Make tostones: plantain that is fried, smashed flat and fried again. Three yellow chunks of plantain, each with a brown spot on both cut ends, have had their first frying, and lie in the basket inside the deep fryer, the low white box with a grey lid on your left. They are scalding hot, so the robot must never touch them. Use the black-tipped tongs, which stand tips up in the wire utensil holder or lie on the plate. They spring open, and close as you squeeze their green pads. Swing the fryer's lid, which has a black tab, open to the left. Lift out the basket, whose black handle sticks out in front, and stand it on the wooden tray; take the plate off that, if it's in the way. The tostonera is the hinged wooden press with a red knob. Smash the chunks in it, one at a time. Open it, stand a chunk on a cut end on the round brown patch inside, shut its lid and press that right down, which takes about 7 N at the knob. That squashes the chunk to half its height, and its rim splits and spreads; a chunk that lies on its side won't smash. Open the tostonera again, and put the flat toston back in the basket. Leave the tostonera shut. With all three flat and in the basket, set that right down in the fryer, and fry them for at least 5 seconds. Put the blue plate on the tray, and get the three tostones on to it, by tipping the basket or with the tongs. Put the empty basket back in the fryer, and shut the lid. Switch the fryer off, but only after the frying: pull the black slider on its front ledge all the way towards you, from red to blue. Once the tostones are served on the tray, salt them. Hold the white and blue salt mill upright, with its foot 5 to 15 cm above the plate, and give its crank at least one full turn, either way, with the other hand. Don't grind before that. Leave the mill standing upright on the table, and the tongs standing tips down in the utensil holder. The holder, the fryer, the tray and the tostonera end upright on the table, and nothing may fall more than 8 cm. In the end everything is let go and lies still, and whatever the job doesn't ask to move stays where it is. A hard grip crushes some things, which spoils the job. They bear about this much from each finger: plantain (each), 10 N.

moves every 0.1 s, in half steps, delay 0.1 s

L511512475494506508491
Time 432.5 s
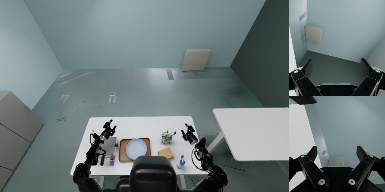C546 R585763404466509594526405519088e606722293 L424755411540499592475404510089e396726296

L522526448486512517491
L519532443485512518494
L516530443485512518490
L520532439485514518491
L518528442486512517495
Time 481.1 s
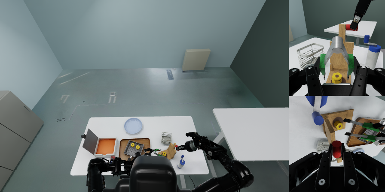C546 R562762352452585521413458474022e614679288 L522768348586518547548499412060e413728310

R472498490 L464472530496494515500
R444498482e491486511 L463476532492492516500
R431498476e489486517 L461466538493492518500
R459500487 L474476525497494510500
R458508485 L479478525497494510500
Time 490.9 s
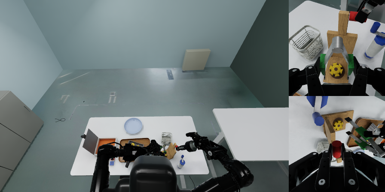C546 R562763351452585521413458474022e613678288 L535768352567565535546500411059e432707325

L530516514
L521512510
L510514503
L504518501
L503520500
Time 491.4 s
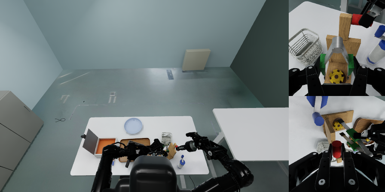C546 R562763351452585521413458474022e613678288 L540771355567565535546500411059e438709325

L503516500
L501516498
L500516500
L500514500
L502508501500500500490
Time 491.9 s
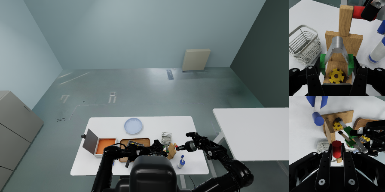C546 R562762351452585521413458474022e613678288 L541775355567565535546500411059e439711324

hold
L501502498500500500486
L500502500500500500488
L500500500500500500490
L498500499500500500490
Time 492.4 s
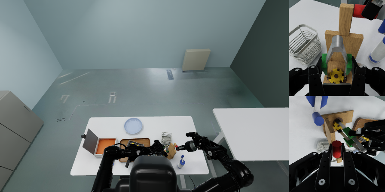C546 R562762351452585521413458474022e613678288 L541776355567565535546500411054e439711324

L498502499500500500490
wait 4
L494460501
L489418501
L467426509504496498490
L439466511503492500490
L431488508500492500490
L431492508501492498490
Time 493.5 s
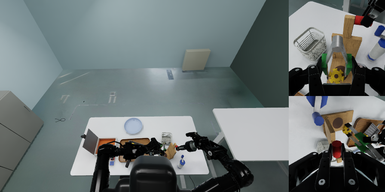C546 R562762351452585521413458474022e613678288 L532765355566566537548500413054e431706324

L428494508501490498490
L423498508500490500490
L452496507
L451498506500494500490
L441496502501494498490
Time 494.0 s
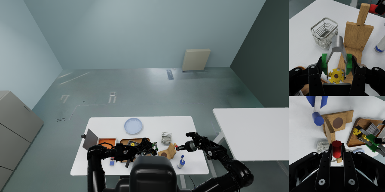C546 R562762351452585521413458474022e613678288 L516765356563566541554500416054e417704321

L425498505500492500490
L451496506500494500490
L452496507501494498490
L441496502501494498490
L424498507500490500490
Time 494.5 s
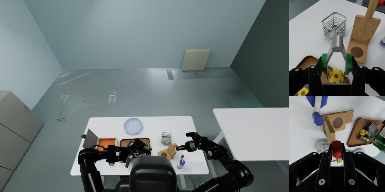C546 R562762351452585521413458474022e613678288 L502765356561566544558500418054e406701316

L451496506500494500490
L451498506500494500490
L439496504501494498490
L424498507501490498490
L451498506500494500490
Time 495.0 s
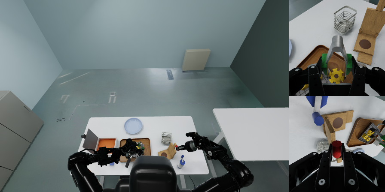C546 R562762351452585521413458474022e613678288 L487765357559566547562500422054e395698307

L452504504500494500490
L444508505503494500490
L438512506500492500490
L466522503
L488530505
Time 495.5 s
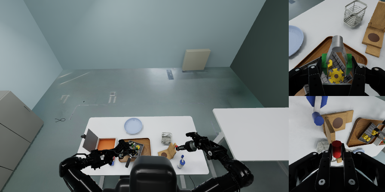C546 R562762351452585521413458474022e613678288 L474767357556566550566500425054e389696300

L500532500
L503524500
L503518500
L504508501
L504508501
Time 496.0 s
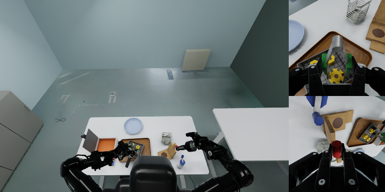C546 R562762351452585521413458474022e613678288 L472774358556566550567500426054e389699300

L504510501
L503512500
L504512501
L503510503
L504504501
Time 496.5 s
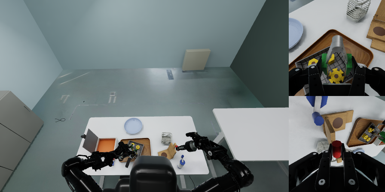C546 R562762351452585521413458474022e613678288 L472777358556566550567500426054e389701301

L504500501
L504498501
L503498503
L503498503
L503498503
L503498503
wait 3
L502498501502500501509
hold
hold
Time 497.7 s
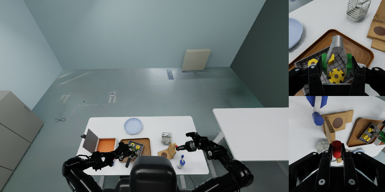C546 R562762351452585521413458474022e613678288 L473778358556566551567500426054e390702301

L500498500500500500509
hold
hold
L498500499500500500509
hold
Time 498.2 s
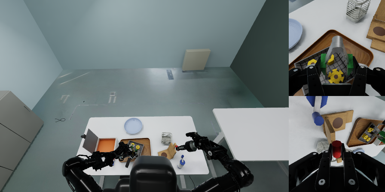C546 R562762351452585521413458474022e613678288 L473777358556566551567500425058e390701301

hold
L500500500500500500509
hold
hold
L500472500500500500490
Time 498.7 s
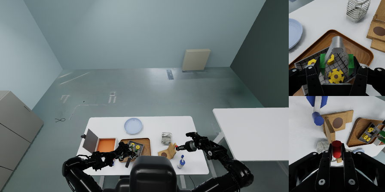C546 R562762351452585521413458474022e613678288 L473777358556566551567500426060e390701301

L500442500
L495432535503500500493
L489442563
L490466549
L497488519
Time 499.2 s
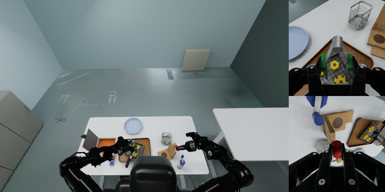C546 R562762351452585521413458474022e613678288 L472766364556566550567500425056e389695300

L501502498498500499506
hold
hold
hold
L518514515
L535522530
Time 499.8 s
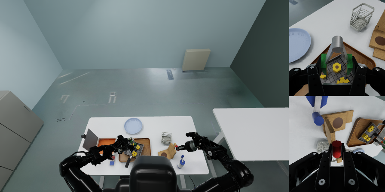C546 R562762351452585521413458474022e613678288 L472765366556565551567500426056e390695301

L536520525
L528522516
L518524513
L515524510
L510518503
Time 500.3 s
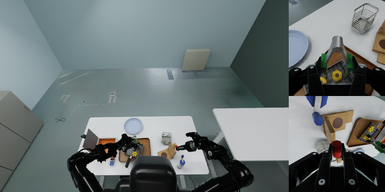C546 R562762351452585521413458474022e613678288 L478771371556565551567500426056e395700308

L506516499
L503516500
L503518500
L503518500
L501518498
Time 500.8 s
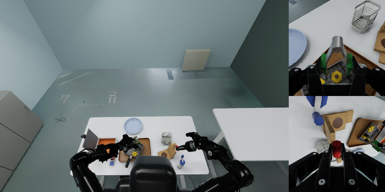C546 R562762351452585521413458474022e613678288 L479774372556565551567500426056e397702309

L501516498
L501510498499500502490
L501504498
L501502498500500500483
L500500500500502500485
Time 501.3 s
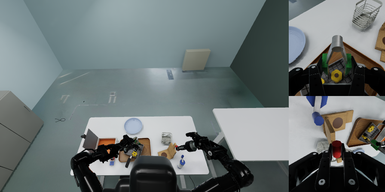C546 R562762351452585521413458474022e613678288 L479777372556566551567500426051e398704309

L500500500500502500488
L499500502502500501489
L500500500502500501489
hold
hold
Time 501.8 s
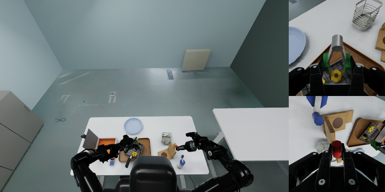C546 R562762351452585521413458474022e613678288 L479777372556565551567501426049e398703309

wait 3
L501454498
L501408498
L526412503504502498490
L548448496503504500490
L549476489
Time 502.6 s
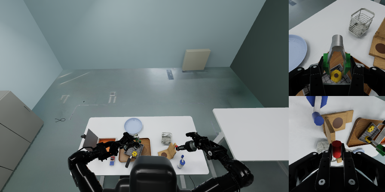C546 R562762351452585521413458474022e613678288 L483764370557566550566500425049e397698309

L557484488501508498490
L565496484500508500490
L574498481500508500490
L549496489501506498490
L549496489501506498490
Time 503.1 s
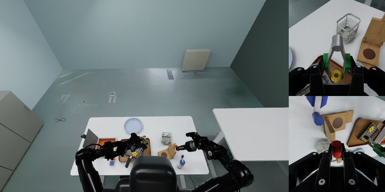C546 R562762351452585521413458474022e613678288 L498762366560566546561500421049e405699315

L560496490500506500490
L575496482500508500490
L549496489
L550498487501506498490
L560498488501506498490
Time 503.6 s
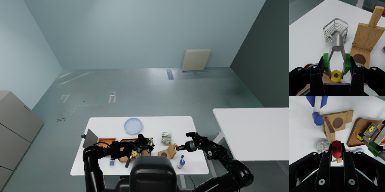C546 R562762351452585521413458474022e613678288 L511762363562566543557500418049e414701320

L575496482500508500490
L550496487500506500490
L550494487501506498490
L560498488500506500490
L575496482500508500490
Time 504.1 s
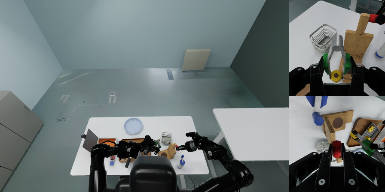C546 R562762351452585521413458474022e613678288 L525762359564566539552500415049e424703324

L549496489
L547504487501506498490
L556512489500506500490
L561514483500506500490
L536524488
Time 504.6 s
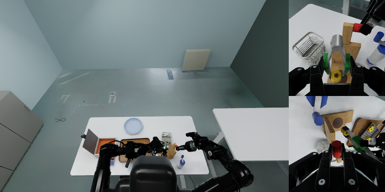C546 R562762351452585521413458474022e613678288 L539764356566566536547500412049e436705325

L511532496
L500534500
L502528501
L502522501
L500512500
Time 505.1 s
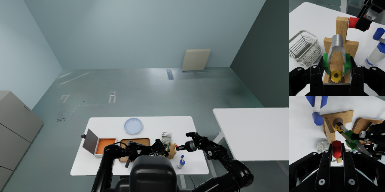C546 R562762351452585521413458474022e613678288 L543770354567566535546501411049e441709325

L500510500
L499514502
L499518502
L499516502
L499514502
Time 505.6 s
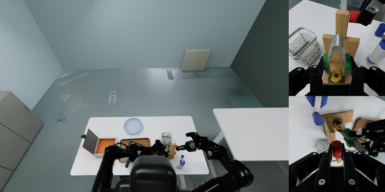C546 R562762351452585521413458474022e613678288 L543774354567566535546501411049e441710324

L499508502
hold
hold
hold
L500500503498500499509
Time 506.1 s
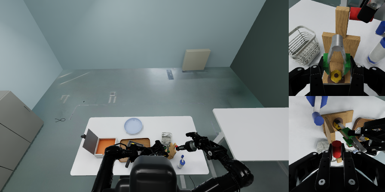C546 R562762351452585521413458474022e613678288 L542775354567566535546501411049e441711324

hold
hold
L499500502500500500509
hold
hold
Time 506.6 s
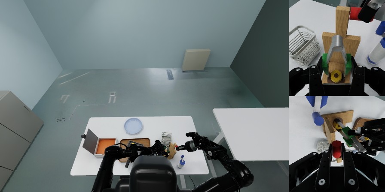C546 R562762351452585521413458474022e613678288 L543775354567566535546500411052e441711324

L499500502500500500509
hold
hold
L494470501500500500509
L489440501
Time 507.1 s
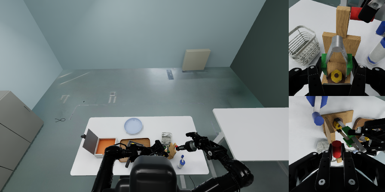C546 R562762351452585521413458474022e613678288 L542774354567566535546500411055e440711324

L489436507
L466458516503494500509
L444472521502492501500
L440478522502492501500
R471498491 L441478524502492501509
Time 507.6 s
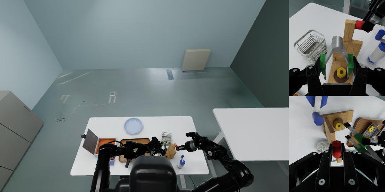C546 R562762351452585521413458474022e613678288 L534764357566566537549500413059e432705325

R443498484e490488512 L441480524500492500500
R430498478e487486518 L438480527500492500500
R455500486 L459486515
R453508484 L459486515500494500500
R441518480 L450482516500492500500
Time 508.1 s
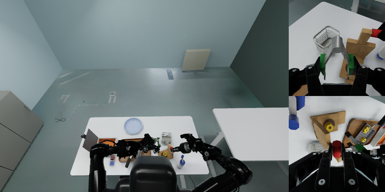C546 R550762348453585522413458474022e612676290 L521760362563566541555500416060e421701323

R430522475 L438480524502492501500
R454516483 L459486515
R457524483 L484492507
R445536478 L500496500
R440544476
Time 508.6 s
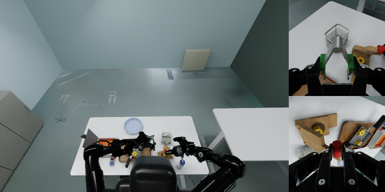C546 R537767344452585522413458474022e608677297 L512757365561566544558500419060e415698321

R462530484
R466536485
R459550484
R454560483
R472542487
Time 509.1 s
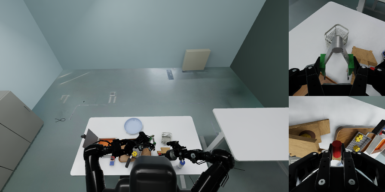C546 R526777341452585522413457474022e602683307 L512757365561566544558500418060e415698321

R478546489
R478558489
R481560489
R489552491
R495546493
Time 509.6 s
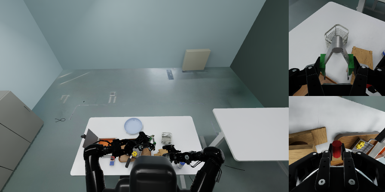C546 R520789339451585522414457474022e596691313 L512756365561566544558500418060e415698321

R499530494
R501528496
R503530497
R503528497
R505518497
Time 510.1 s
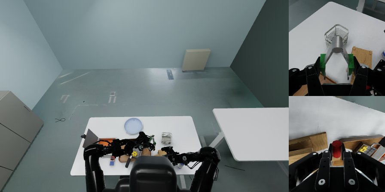C546 R518795338451585521414457474022e593696315 L512756365561566544558500418060e415698321

R505518497
R504520498
R503522497
R503522497
R504520495
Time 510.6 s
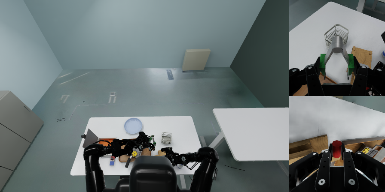C546 R517798338451585521414457474022e592698316 L512756365561566544558500418060e415698321

R505514497
R505510497
R505508497
R505508497
R505508497
R505508497
R505508497
R505508497
R510480498
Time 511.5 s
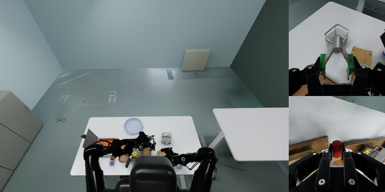C546 R517799338451585521414457474022e592699316 L512756365561566544558500418060e415698321

R513450500
R516432503
R512460502
R519462503
R527446505
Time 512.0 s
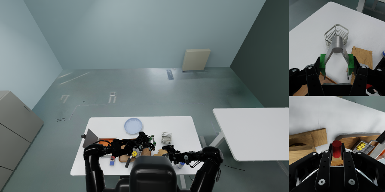C546 R520788339452585521413458474022e596691313 L512756365561566544558500418060e415698321

R532436509
R522462505
R528466507
R538456511
R548448514
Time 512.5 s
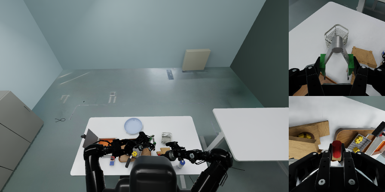C546 R527776341452585521413458474022e602683306 L512756365561566544558500418060e415698321

R531468510
R535474511 L514508483500502500500
R548468514 L527516468500506500500
R560462519 L537524456498510499500
R538478514 L520518473
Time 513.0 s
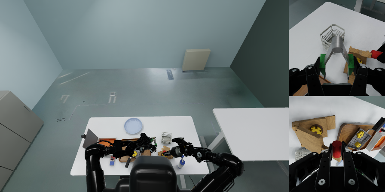C546 R538767344452585521413458473022e608678297 L516758361563565542556501417060e417699322

R540484515 L520516473500506500500
R556482518 L527520468500506500500
R563482521 L535524459497508500500
R542488515 L522516471
R534496513 L516512477500504500500
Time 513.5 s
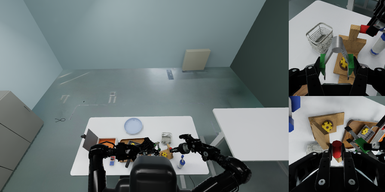C546 R550762348452585521413458474022e612676291 L522762354565566538551500414060e421703323

R532498511 L517512480500504500500
R532502511 L516514477
R526502509 L513510485500504500500
R523502506 L510510485e510494503
R520502507 L507508488e510492503
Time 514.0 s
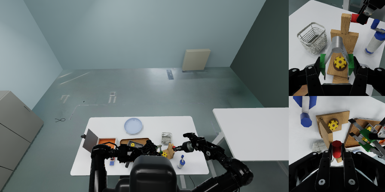C546 R557762350452585521413458473022e612677289 L526764350566566536548500412060e424704323

R519502505 L506504492
R516502506 L508504491500504500500
R516502506 L508506491
R517502504 L505506494
R513502503 L502504494
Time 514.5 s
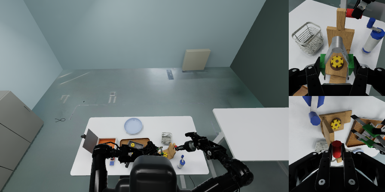C546 R561762351452585521413458473022e613677288 L528765348567566535546500411060e426704324

R506502502
hold
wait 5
L527506515500500500504
L552510528
L556508526
